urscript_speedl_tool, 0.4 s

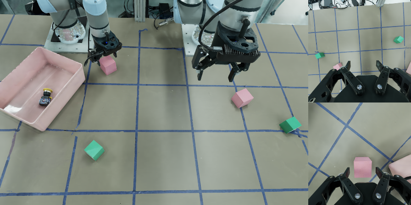R -179 733 639, 0 100 1, -78 1 -63, 87. L 204 460 346, 1 98 -20, -100 2 3, 87. Camera 797, 5 87 50, 100 -6 0

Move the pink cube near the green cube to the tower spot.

speedl(in_tool([-0.001, 0.000, 0.035, 0.00, 0.00, 0.00]), a=5) # right
rq_move(11) # right
speedl(in_tool([0.000, 0.000, 0.000, 0.00, 0.00, 0.00]), a=5) # left
rq_move(0) # left
